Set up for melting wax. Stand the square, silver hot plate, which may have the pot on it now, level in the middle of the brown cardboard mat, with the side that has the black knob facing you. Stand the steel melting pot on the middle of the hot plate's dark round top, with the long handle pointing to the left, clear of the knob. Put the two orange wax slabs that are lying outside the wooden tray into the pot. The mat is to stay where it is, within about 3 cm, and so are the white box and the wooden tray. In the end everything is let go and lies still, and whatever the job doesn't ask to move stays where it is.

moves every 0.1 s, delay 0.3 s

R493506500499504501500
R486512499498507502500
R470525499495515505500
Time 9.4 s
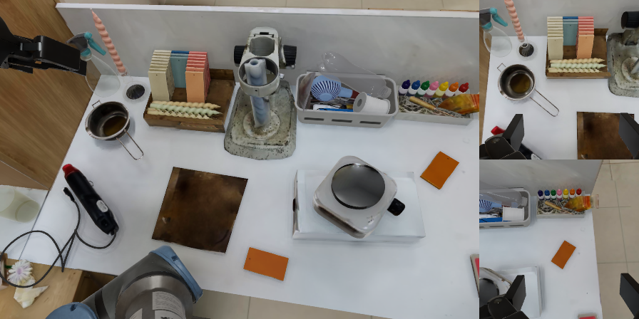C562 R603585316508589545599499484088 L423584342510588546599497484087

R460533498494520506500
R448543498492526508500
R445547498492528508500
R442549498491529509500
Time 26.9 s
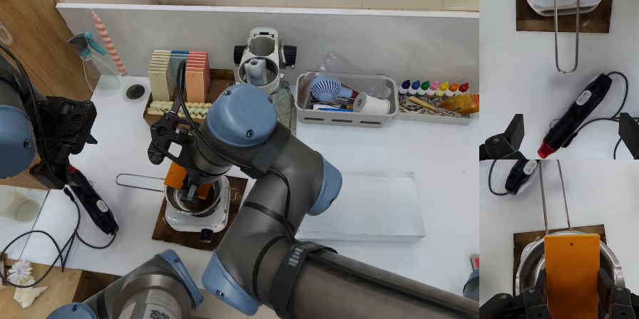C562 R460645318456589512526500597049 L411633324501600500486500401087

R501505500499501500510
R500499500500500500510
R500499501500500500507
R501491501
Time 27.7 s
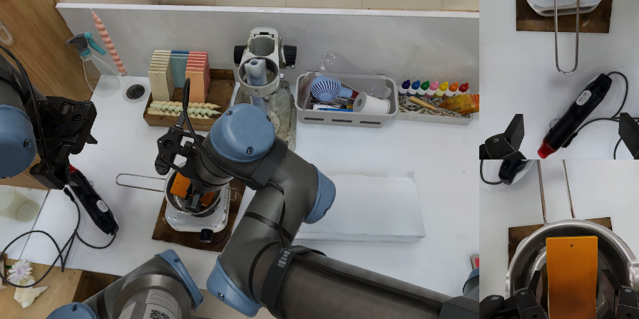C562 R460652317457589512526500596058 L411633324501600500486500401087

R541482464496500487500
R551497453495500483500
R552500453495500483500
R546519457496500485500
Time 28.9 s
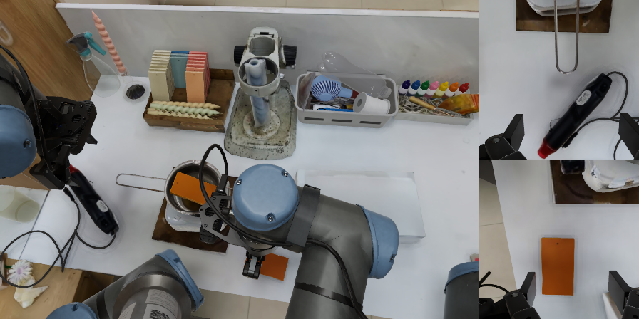C562 R496663286495600501526500597070 L411633324501600500486500401087

R503505498
hold
hold
R498506500
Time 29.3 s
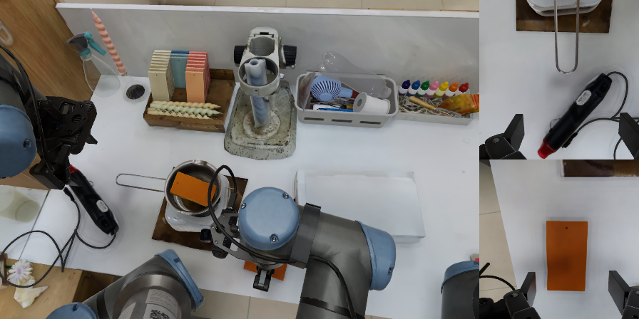C562 R500671283500600500526500597070 L411633324501600500486500401087

R496512499500502500500
R494523499
R494529498
R496526499
R498519499
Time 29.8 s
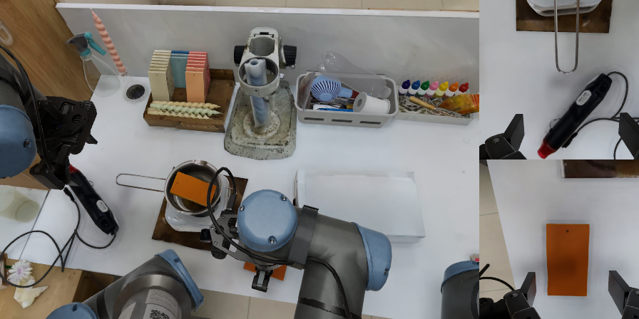C562 R499674283499600500527500596070 L411633324501600500486500401087

R500508500500501500460
R500504500500501499460
R500499500500501500460
R499499501500500500460
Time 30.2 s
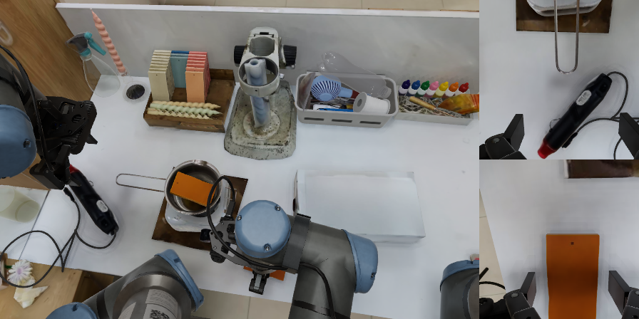C562 R498682282500600500527500596070 L411633324501600500486500401087

R500499500500500500460
R500500501500500500460
R500490500500500500460
R499479501
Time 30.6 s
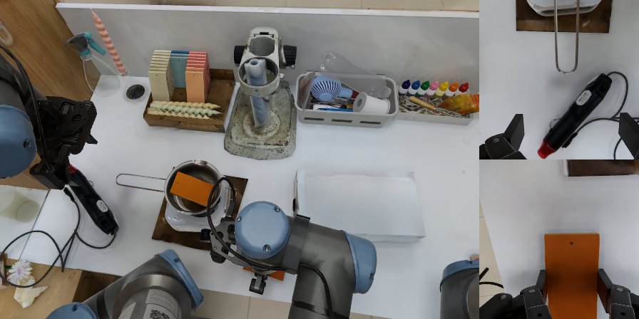C562 R498682282500600500528500596048 L411633324501600500486500401087

R499471501
R499471501
R499482500
R499491500
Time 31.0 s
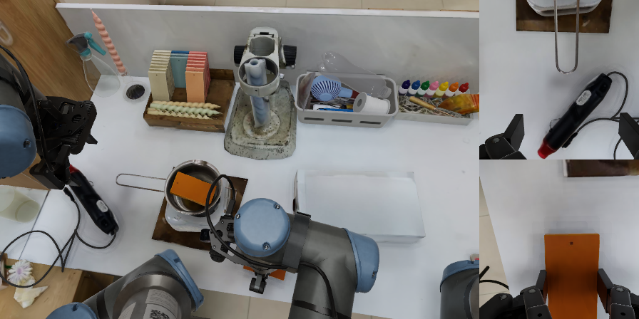C562 R498678282500600500528500596048 L411633324501600500486500401087

hold
hold
R496492504501500501490
R492484507501500503490
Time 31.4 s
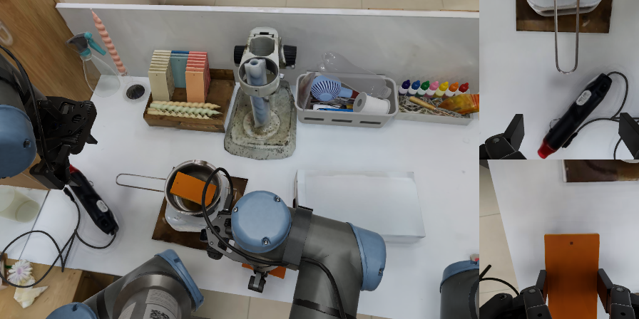C562 R498672282500600500528500596048 L411633324501600500486500401087

R485466515502500505490
R480455520502500507490
R473442526503500509490
R471438529503500510490
R465442535504500513490
